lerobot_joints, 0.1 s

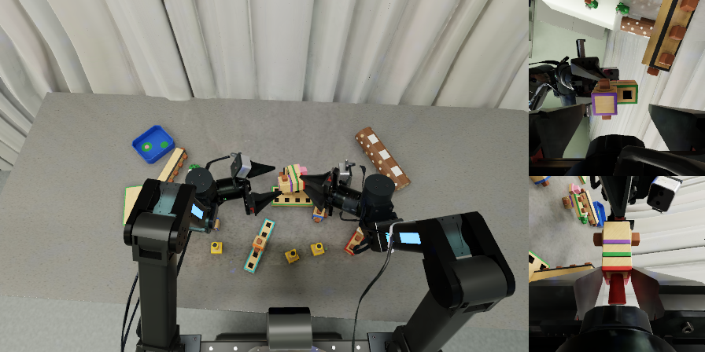R joints 9 110 36 55 -49 88, 385 -57 204, 50 84 -20, 29 5 96, 30. L joints -10 133 52 84 70 -19, 393 17 200, 18 -98 0, 95 17 -27, 82. Camera 55 30 936, 43 1 -90, -1 -100 -2
{"right_j1.pos": 8.5, "right_j2.pos": 109.7, "right_j3.pos": 35.9, "right_j4.pos": 55.5, "right_j5.pos": -49.0, "right_j6.pos": 88.1, "right_grip.pos": 36, "left_j1.pos": -9.5, "left_j2.pos": 133.2, "left_j3.pos": 52.5, "left_j4.pos": 83.9, "left_j5.pos": 70.0, "left_j6.pos": -18.9, "left_grip.pos": 97}

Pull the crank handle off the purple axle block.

{"right_j1.pos": 8.5, "right_j2.pos": 109.7, "right_j3.pos": 35.9, "right_j4.pos": 55.5, "right_j5.pos": -49.0, "right_j6.pos": 88.1, "right_grip.pos": 0, "left_j1.pos": -12.0, "left_j2.pos": 134.2, "left_j3.pos": 54.2, "left_j4.pos": 83.2, "left_j5.pos": 67.3, "left_j6.pos": -18.9, "left_grip.pos": 99}
